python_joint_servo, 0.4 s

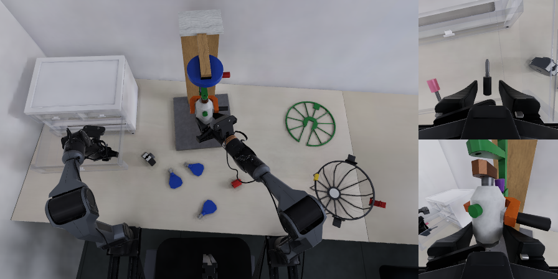R joints 28 100 -61 -11 -22 19, 419 18 247, 75 62 -23, 60 -79 -15, 58. L joints 21 96 -59 -4 52 31, 297 417 101, 12 0 -99, -7 -100 -1, 43. Camera -6 -3 1088, 37 0 -93, 6 -100 2
right.servo_j([0.489, 1.752, -1.071, -0.193, -0.391, 0.331])
right.gripper.move(0.058)
left.servo_j([0.363, 1.678, -1.038, -0.070, 0.906, 0.543])
left.gripper.move(0.043)

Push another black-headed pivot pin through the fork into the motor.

right.servo_j([0.494, 1.749, -1.073, -0.178, -0.416, 0.316])
right.gripper.move(0.016)
left.servo_j([0.363, 1.678, -1.038, -0.070, 0.905, 0.543])
left.gripper.move(0.000)
